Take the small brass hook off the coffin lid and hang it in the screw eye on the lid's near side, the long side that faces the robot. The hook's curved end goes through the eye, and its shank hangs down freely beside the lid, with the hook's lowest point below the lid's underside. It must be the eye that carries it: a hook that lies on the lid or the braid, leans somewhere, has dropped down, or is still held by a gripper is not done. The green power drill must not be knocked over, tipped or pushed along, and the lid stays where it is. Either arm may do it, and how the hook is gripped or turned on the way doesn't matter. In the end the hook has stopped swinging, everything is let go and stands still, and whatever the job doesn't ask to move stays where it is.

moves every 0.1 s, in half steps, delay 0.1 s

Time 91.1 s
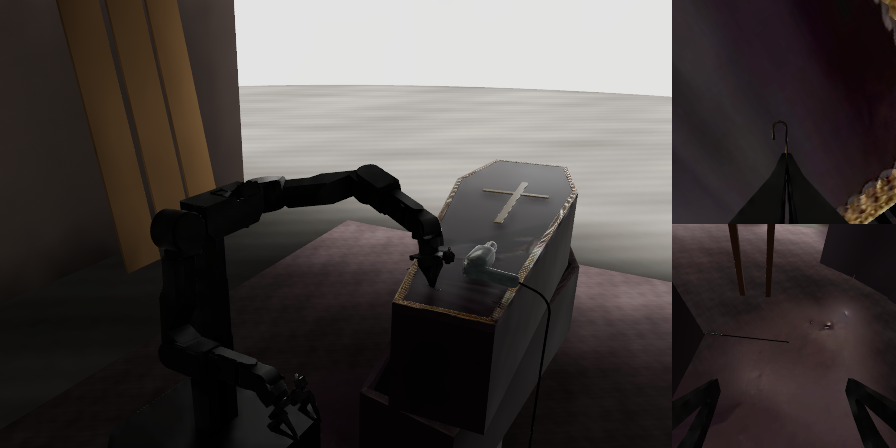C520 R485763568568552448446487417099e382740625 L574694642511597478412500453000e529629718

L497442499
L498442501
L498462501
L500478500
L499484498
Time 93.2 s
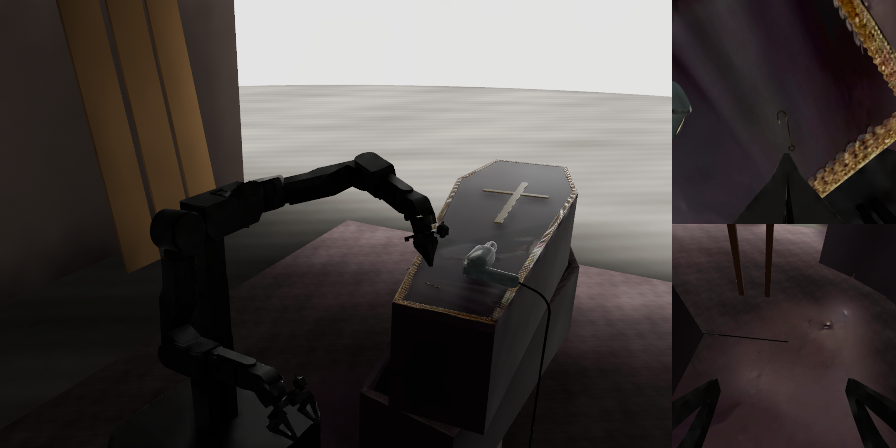C520 R485763567567552448446487417099e382740625 L572678650527589463416503446000e528623738

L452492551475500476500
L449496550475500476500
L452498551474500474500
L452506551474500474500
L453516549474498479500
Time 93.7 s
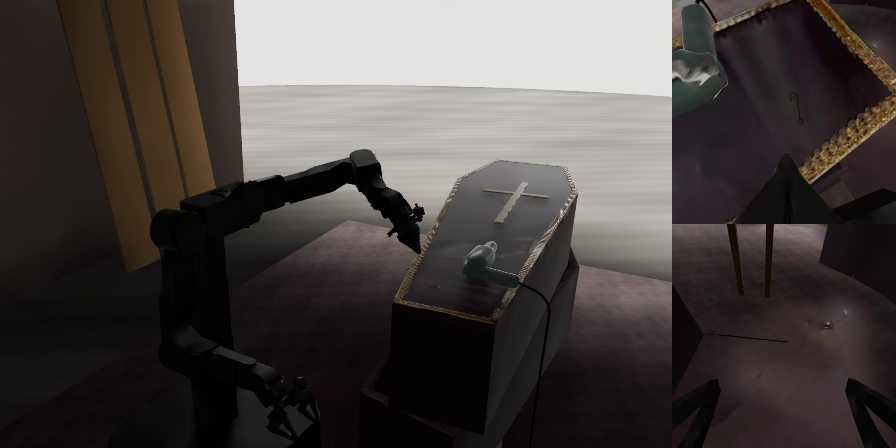C520 R485763567567552448446487417099e382740625 L565673663550566444421509440000e524627762

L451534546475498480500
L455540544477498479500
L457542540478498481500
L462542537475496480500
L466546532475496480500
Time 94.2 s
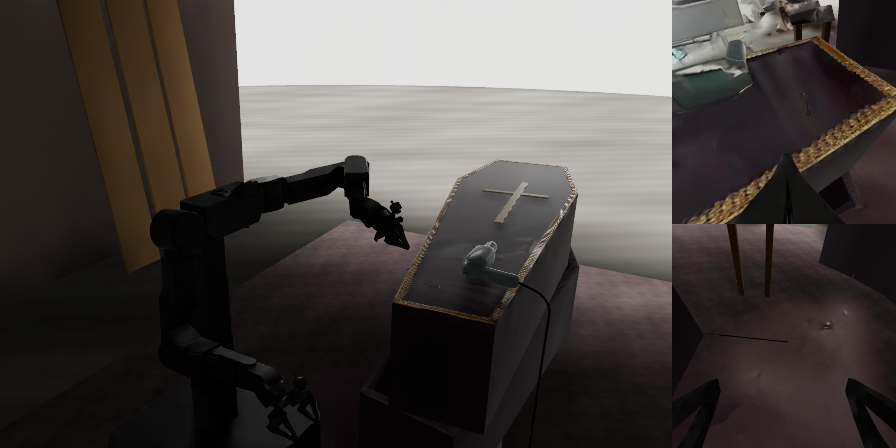C520 R485763567567552448446487417099e382740625 L559676673564540435426510433000e521636775

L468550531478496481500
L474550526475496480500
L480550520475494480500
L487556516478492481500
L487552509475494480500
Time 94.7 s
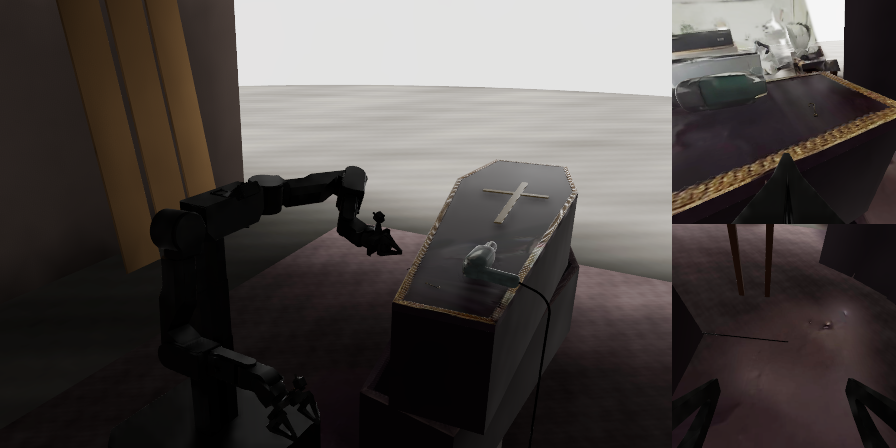C520 R485763567567552448446487417099e382740625 L555683681575503434434507425000e521650778

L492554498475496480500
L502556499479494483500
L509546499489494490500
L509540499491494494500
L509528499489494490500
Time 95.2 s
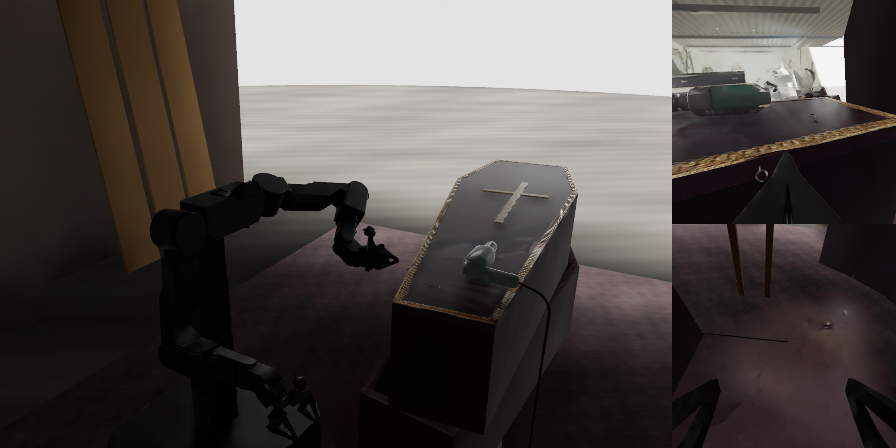C520 R485763567567552448446487417099e382740625 L553689681575478438437503423000e522662774

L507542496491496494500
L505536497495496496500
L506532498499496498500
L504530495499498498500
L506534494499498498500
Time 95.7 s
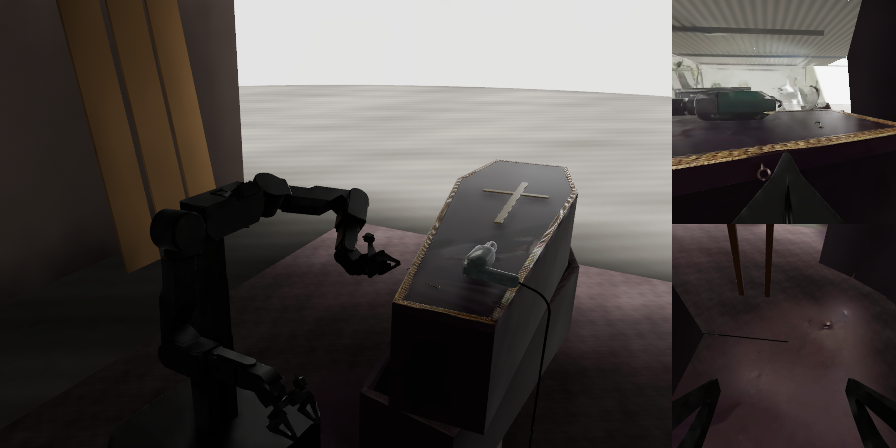C520 R485763567567552448446487417099e382740625 L554692681575470441439501421000e523667772

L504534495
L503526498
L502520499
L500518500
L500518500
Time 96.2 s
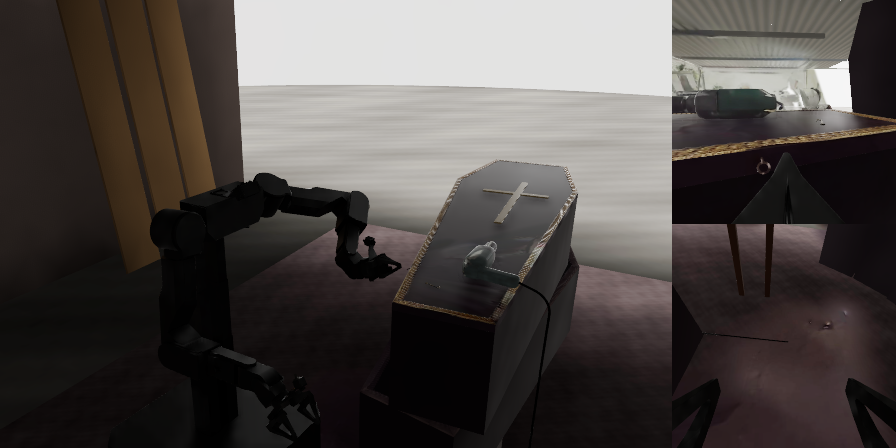C520 R485763567567552448446487417099e382740625 L555694680575469442439501421000e523669771

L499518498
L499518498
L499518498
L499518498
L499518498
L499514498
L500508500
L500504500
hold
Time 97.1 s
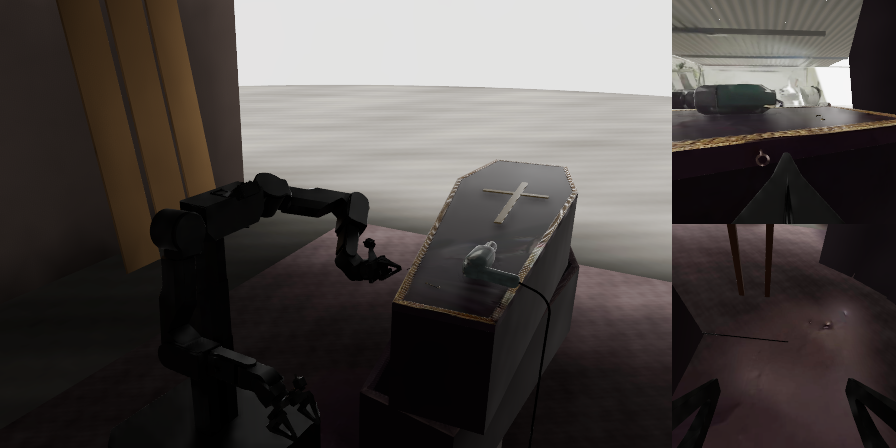C520 R485763567567552448446487417099e382740625 L555696680575470442439501421000e523669770

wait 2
L497484502503500505514
L493466504508502509506
L488442503514504517506
L491426504519504521500
L489428498521506525505
L490434492521508525505
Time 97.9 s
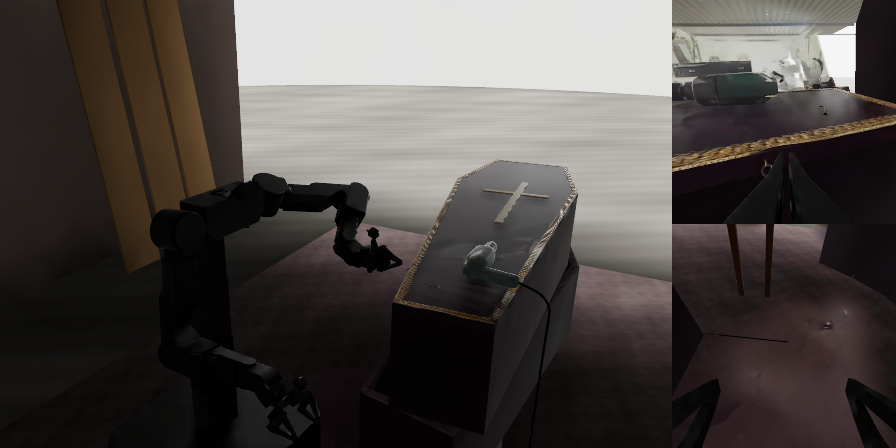C520 R485763567567552448446487417099e382740625 L555690680579497438438503421005e523658774

L495438489521506525505
L500442488523504524500
L502446482523506524500
L505448478523506524500
L513454472523504524505
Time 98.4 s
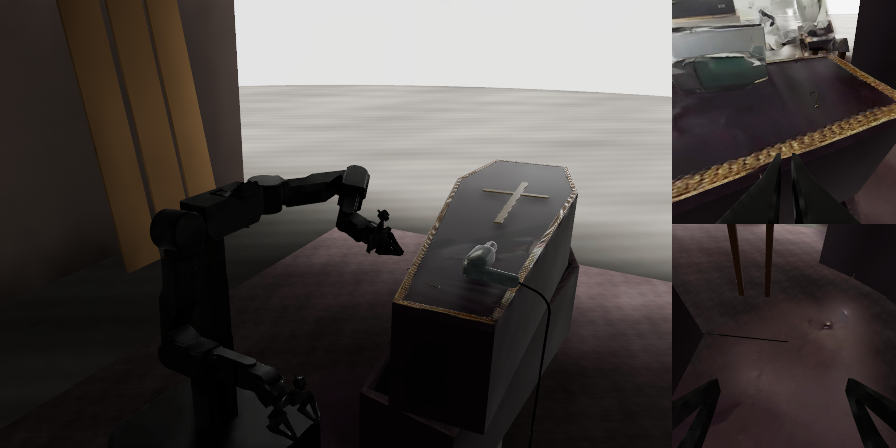C520 R485763567567552448446487417099e382740625 L555682678573529438435504424008e522643775

L518460465523504524505
L527466461524502522505
L531470463524500522500
L535474458524500522500
L536478457524500522500
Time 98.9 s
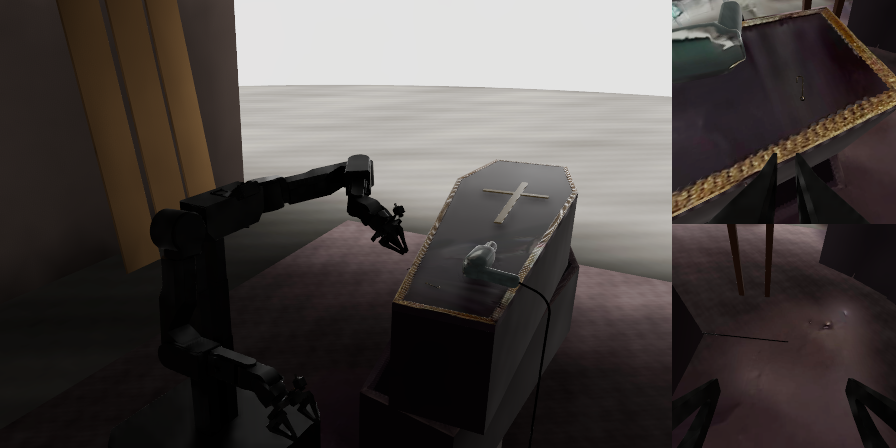C520 R485763567567552448446487417099e382740625 L558678668556564448430504429014e524630764

L538484456524500522505
L540488455524500522505
L541494457525498524505
L543496456525496524500
L544500457524498522500
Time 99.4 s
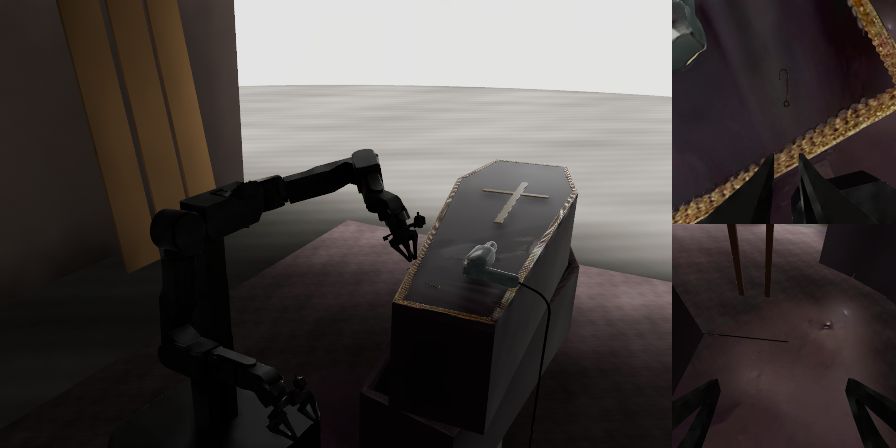C520 R485763567567552448446487417099e382740625 L562681657537586463426502432019e527622748

L541502461521498522500
L536498482513494513500
L532504486512494511500
L520518490517498515500
L522522483516498513500
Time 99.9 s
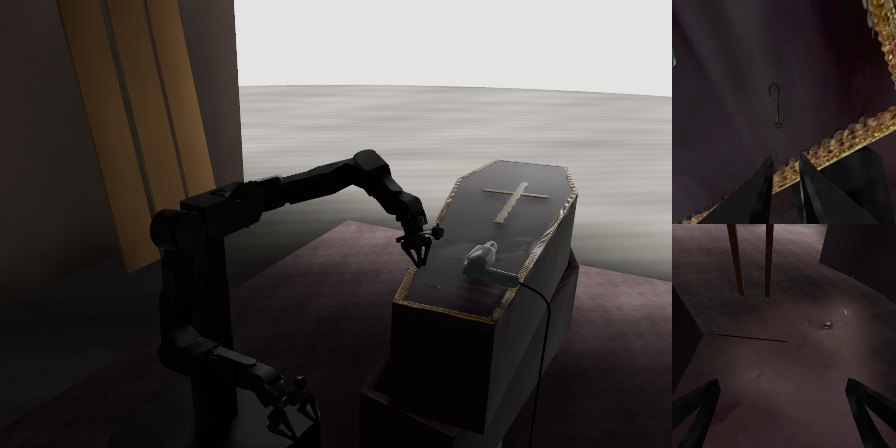C520 R485763567567552448446487417099e381740625 L568682649520596480426501433020e528620730

L513516487512500511500
L516512499506496506500
L516512502503496505500
L509518499505498504500
L507520496505500504500
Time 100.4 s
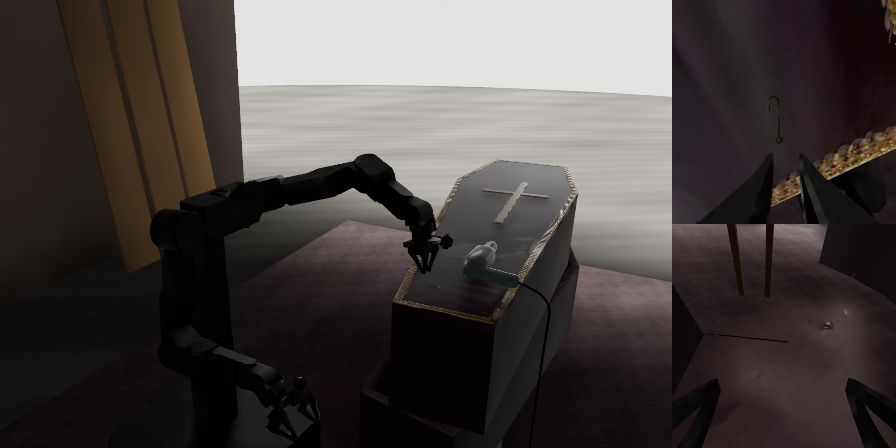C520 R485763567567552448446487417099e382740625 L570686646513598485426500433020e528622721

L504516495505500504500
L507512500505498504500e496496479
L506508501e496494486
L508498505
L507492503
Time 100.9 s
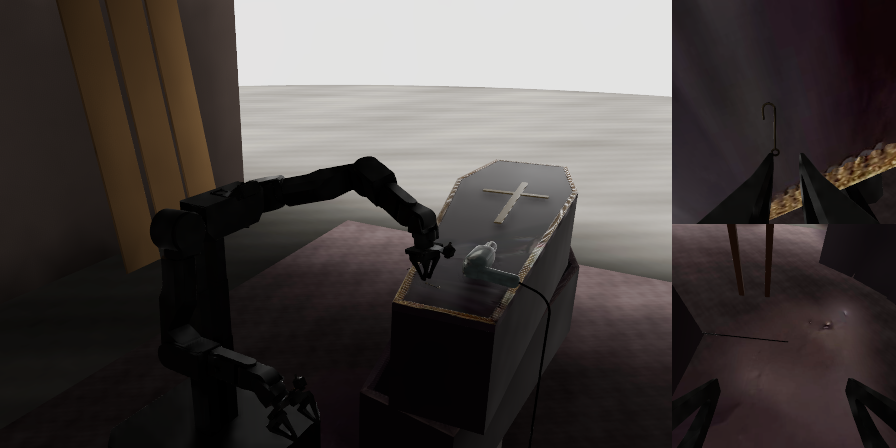C520 R485763567567552448446487417099e382740625 L570690646509599489426499433020e528623717

L504490502
L504490502
L504490502
L504492502
L504492502
L504492502
L504490502
L504492502
L504492502
L503492501
L503492501
L503496501
hold
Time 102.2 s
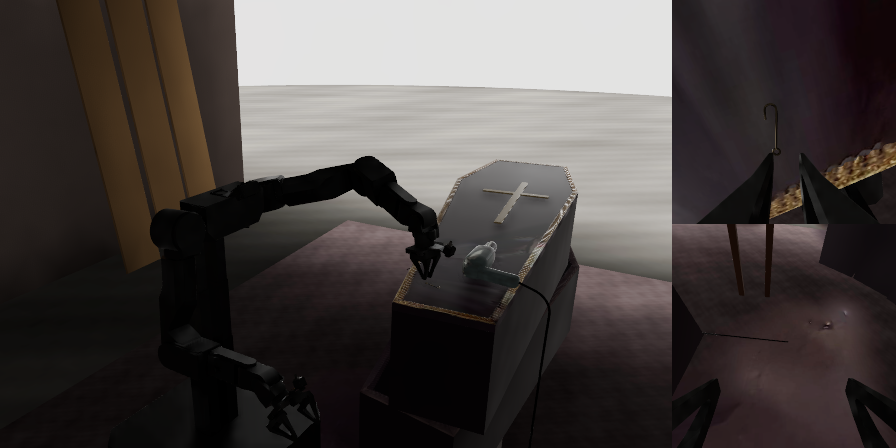C520 R485763567567552448446487417099e382740625 L570689646510599488426499433020e527622717

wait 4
L504502499
L508506497
L509510499
L506516498
L504522495
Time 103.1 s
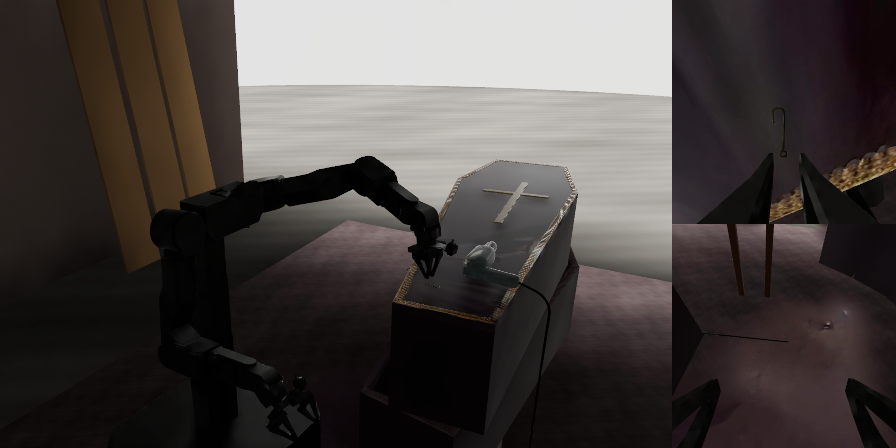C520 R485763567567552448446487417099e382740625 L572688646511599488426500433020e527622717

L501526494
L498534497
L496536498502502503500
L496532498
L494530499
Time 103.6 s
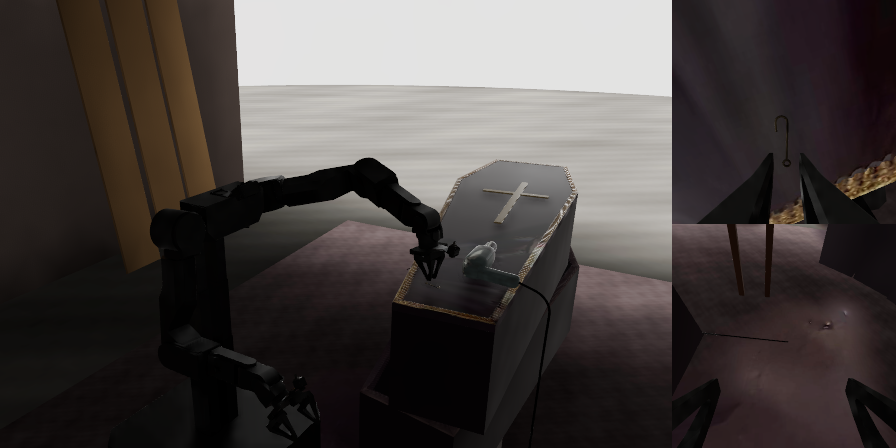C520 R485763567567552448446487417099e382740625 L574690645511599487426500433020e528624716

L493528497
L492530498
L492530498
L492530498
L492530498
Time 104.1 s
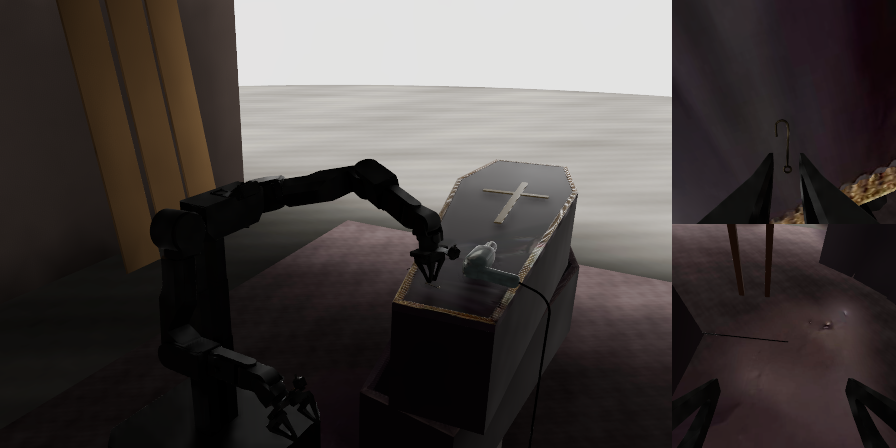C520 R485763567567552448446487417099e382740625 L574692645511599487426500433020e528625716

L492530498
L492532498
L492532498
L493532500
L493530500
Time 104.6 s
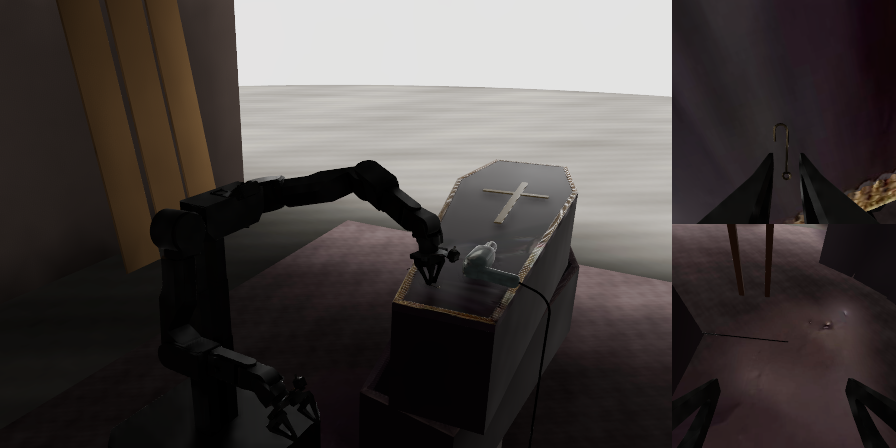C520 R485763567567552448446487417099e382740625 L574693645511598487425500433020e528626716

L493530500
L493530500
L493532500
L500500500500500500500
hold
L498500501
hold
L498506501
L497508499
L497510499500500500492
L497510499500500500492
L496512501501502502490
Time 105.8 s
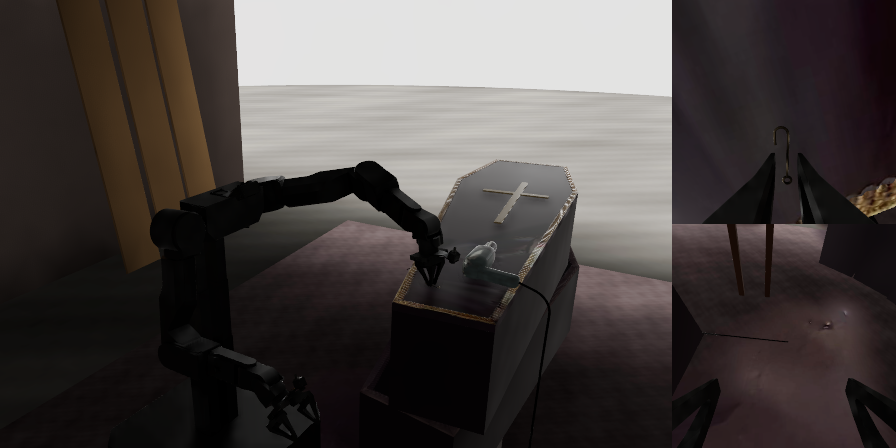C520 R485763567567552448446487417099e382740625 L574694645512598486426500433011e528626716

L496512501
L496512501501500502493
L496510501
L496510501
L496510501
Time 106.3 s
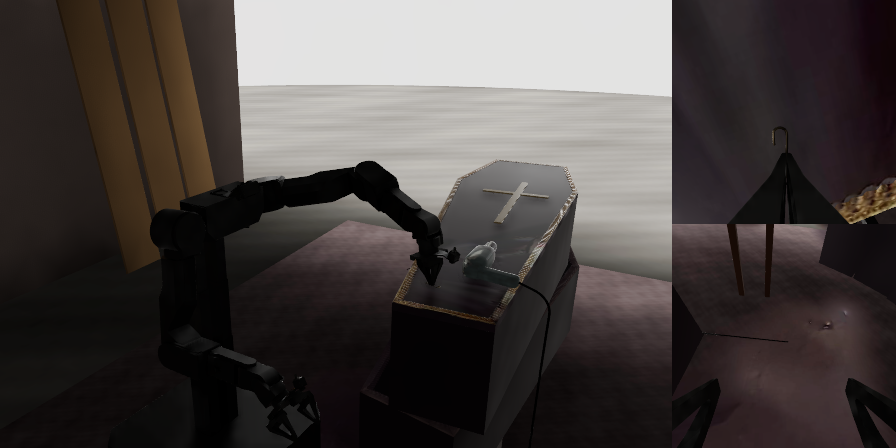C520 R485763567567552448446487417099e382740625 L574694645512598486426500433000e528626716

L496512501
L496512501
L496512501
L496508501
L497508502
L496508501
L496508501
L496508501
L498508501
L497508499
L497508502
L496508501
L496508501
L498508501
L498508501
L496508501
L496508501
L496508501
L497508502
L497508499
L498508501
L496508501
L496508501
L496508501
L497508502
L497508502
L497498502
L497488502
L498476501
L497468502
L500470500
L502478499
L498490501
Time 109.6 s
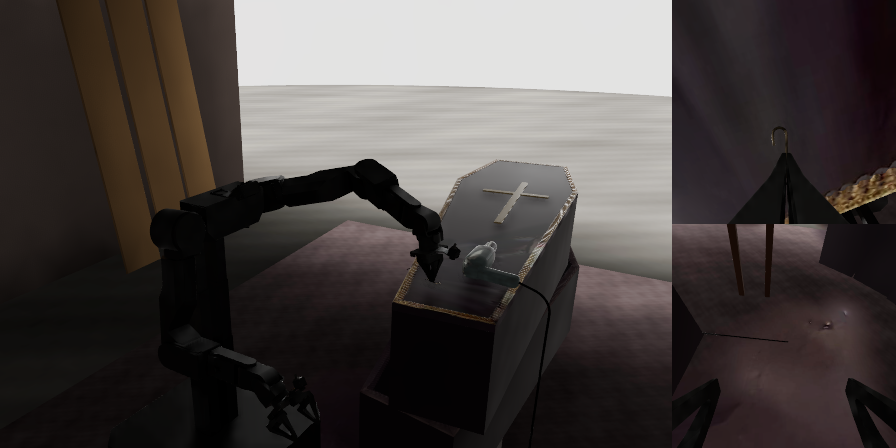C520 R485763567567552448446487417099e382740625 L574691645512598487426500433000e528624716

L498492501
L498492501
L498492501
L498492501
L500492500
L499494498
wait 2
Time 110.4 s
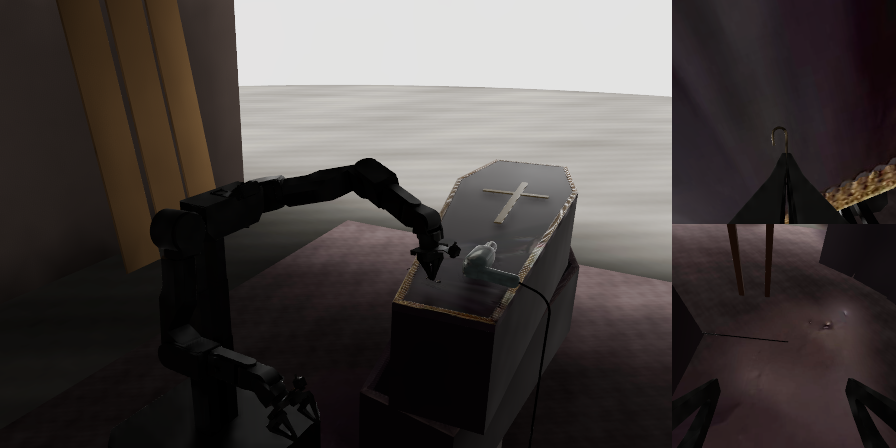C520 R485763567567552448446487417099e382740625 L574690646512598487426500433000e528623718

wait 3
L491478515493500493500
L484458530486498485500
L474450548479500478500
L469458547478502474500
L455480548479504475500
L453486545478504474500
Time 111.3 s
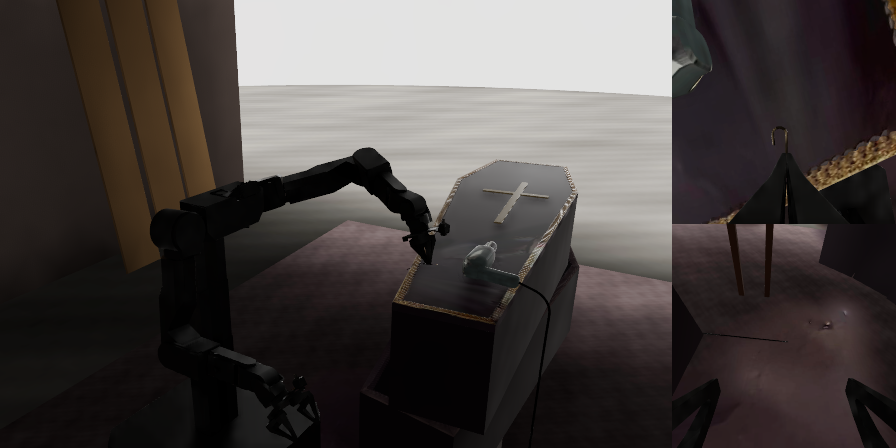C520 R485763567567552448446487417099e381740625 L571680655532590470429502429000e527619739

L453490549478504474500
L453494549478504474500
L454500547477504472500
L454506547476504475500
L455518544477502476500
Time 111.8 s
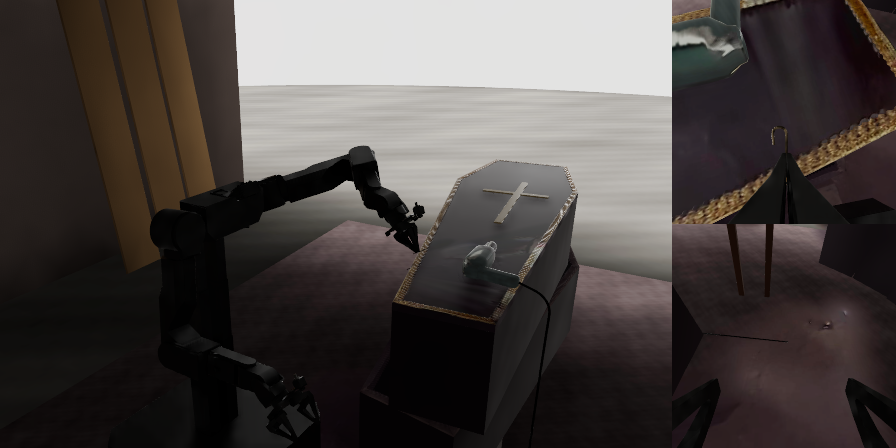C520 R485763567567552448446487417099e381740625 L564674667554569452431504428000e524624761

L457534545479500478500
L456544538481502479500
L460542538480502477500
L466544532479502478500
L469550530480500480500
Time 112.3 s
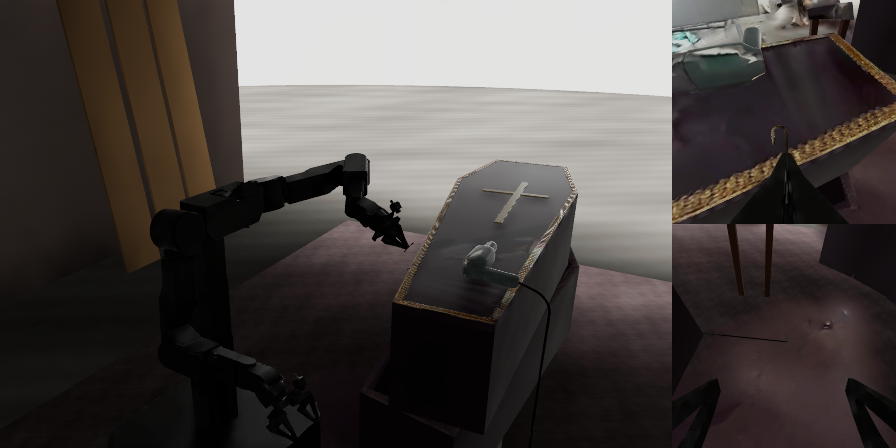C520 R485763567567552448446487417099e381740625 L558678677569540440433505426000e521635774

L476550525480498480500
L477550520479500478500
L485552517479498478500
L489556517480496480500
L495554510481496479500
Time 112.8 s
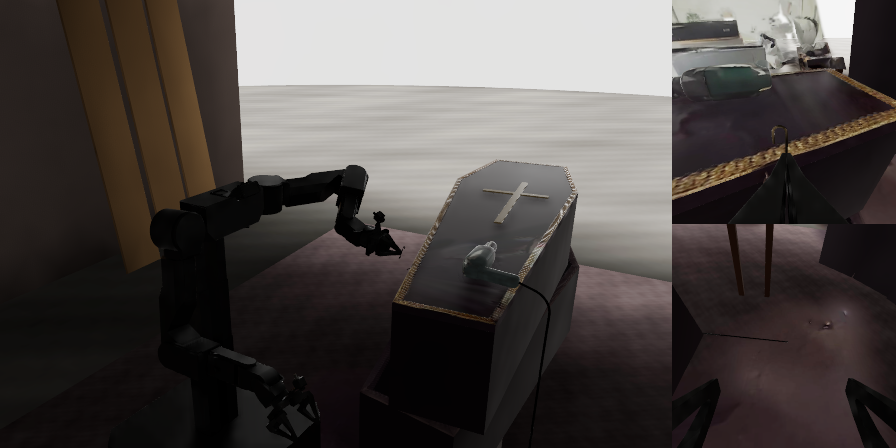C520 R485763567567552448446487417099e381740625 L554684681576510436435503424000e521646777

L502552506481496479500
L506542498490498488500
L508540497495498492500
L508526497491498487500
L505540497493498490500
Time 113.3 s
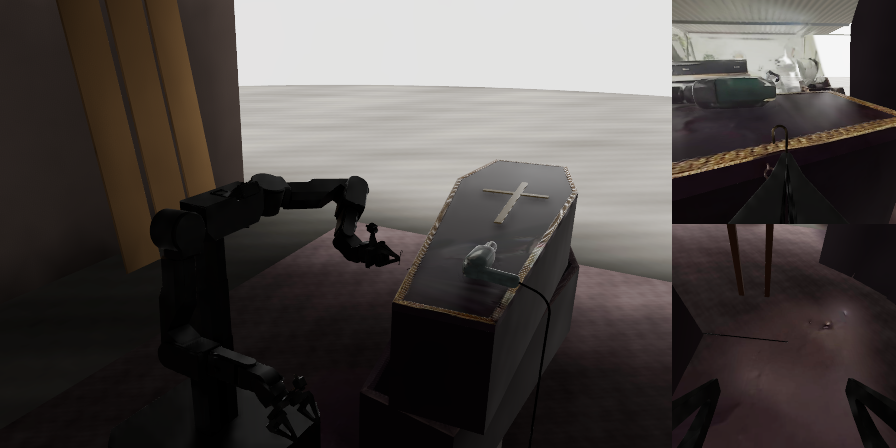C520 R485763567567552448446487417099e381740625 L554690682577486438437501422000e522657775

L503536498497498495500
L506530498499498498500
L507526496498500497500
L507532496
L505532497502498499500
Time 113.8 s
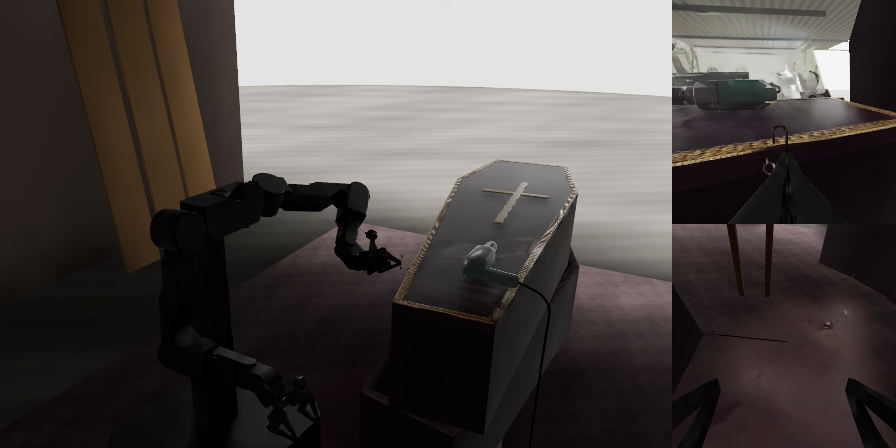C520 R485763567567552448446487417099e381740625 L555693682577481439438500422000e523661773

L503522498
L499520496
L499518498
L500518500
L499518498
L500518500
L500518500
L500518500
L500518500
L500516500
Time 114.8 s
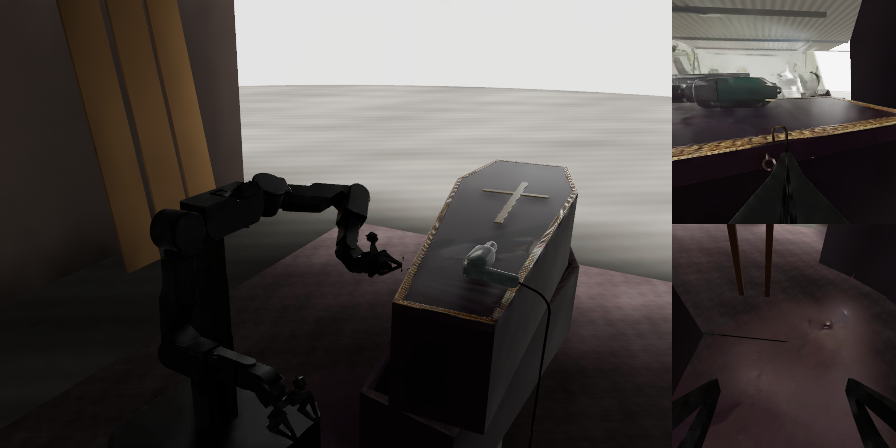C520 R485763567567552448446487417099e381740625 L556695681577480439438501421000e524663772

L499512498
L498506497
L499506498
L499506498
L499506498
L499506498
L499506498
L499504498
L500504500
L500504500
L498504501
L500504500
L500504500
L500504500
L498504501
L504510499
L508516497
L512518497
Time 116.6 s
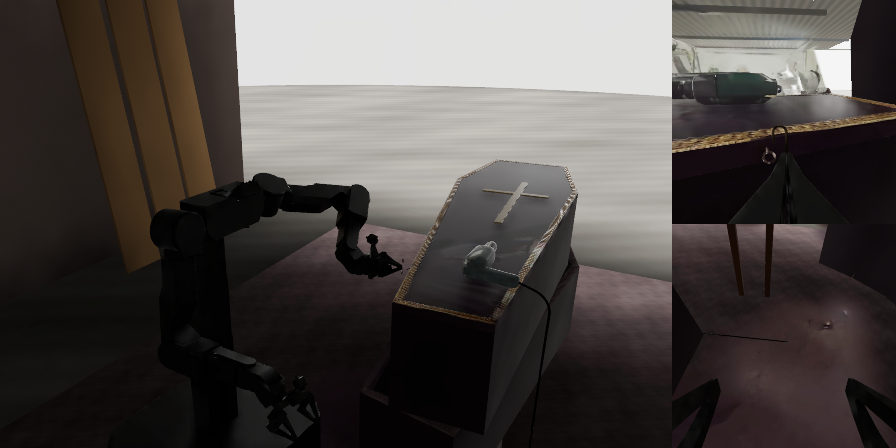C520 R485763567567552448446487417099e381740625 L556696681577481439438501421000e524663772

L511516495
L508510497
L505510497
L507512496
L507512496
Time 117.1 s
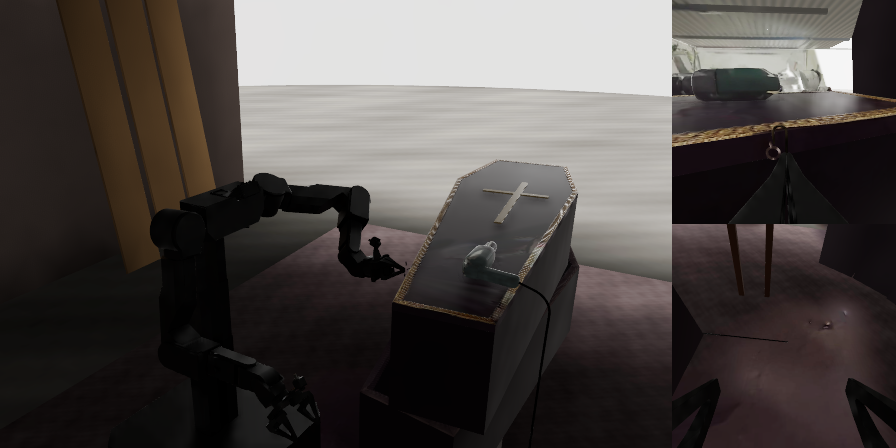C520 R485763567567552448446487417099e381740625 L558699680577481439438501421000e524664771

L508512497
L503508498
L501506497
L499504498
L499504498
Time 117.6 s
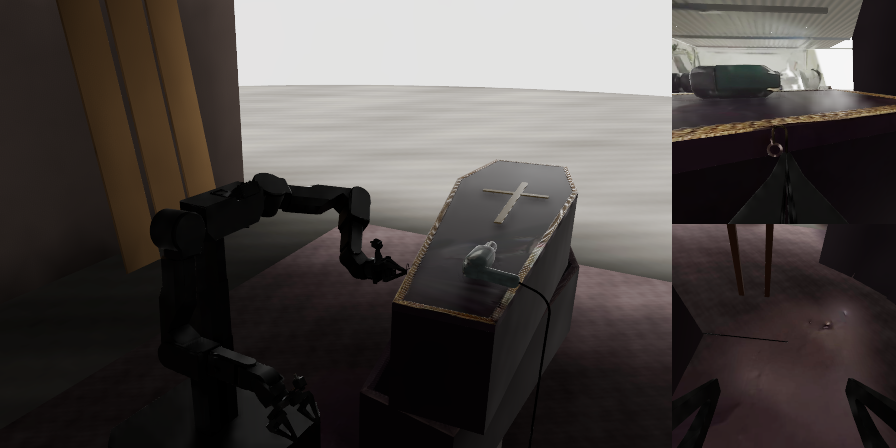C520 R485763567567552448446487417099e381740625 L559700680577481439438501421000e524665770

L499504498
L499504498
L499504498
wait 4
L499502498
L499504498
L502506499
L502506499
